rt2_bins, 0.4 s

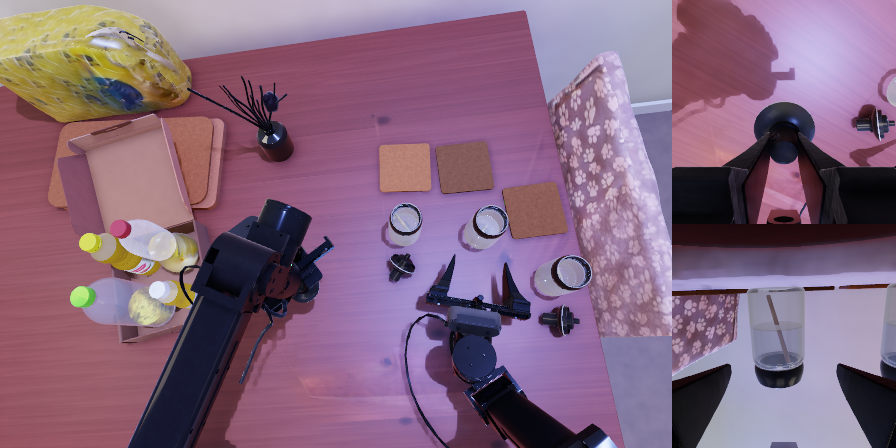R 423 -165 66, 98 -16 -14, 17 98 4, 87. L 380 141 170, 5 -4 -100, 59 -80 6, 21. Camera 298 -5 851, 25 12 -96, 1 -99 -12

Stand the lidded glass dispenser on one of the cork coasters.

0 130 125 127 124 125 127 0 131 129 128 131 134 131 255
